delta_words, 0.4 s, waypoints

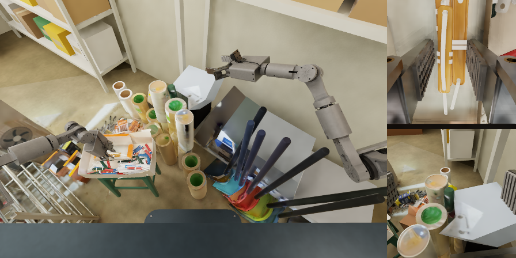R 83 452 602, -69 37 62, 66 -1 75, 81. L -432 886 433, 6 99 15, -2 15 -99, 29. Base. Camera 1357, 0 83 56, 100 0 0

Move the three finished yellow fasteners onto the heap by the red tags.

R right 0 tipaway 0 L right 1 up 1 near 1 tipaway 0 close 16 B500500500
